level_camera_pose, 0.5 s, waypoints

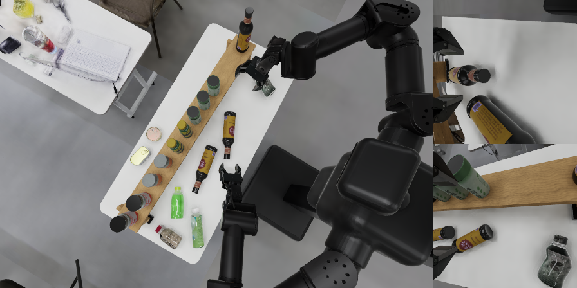R 125 853 385, -37 92 -13, 82 26 -52, 86. L 65 1023 41, -4 70 71, -99 -14 7, 60. Camera 1124, 0 99 14, 100 0 0
R531713346463592487582526448086 L516756260496570571401486507060

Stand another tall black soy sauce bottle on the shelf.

R522749309477597499596522485085 L516756260495570571401486507059
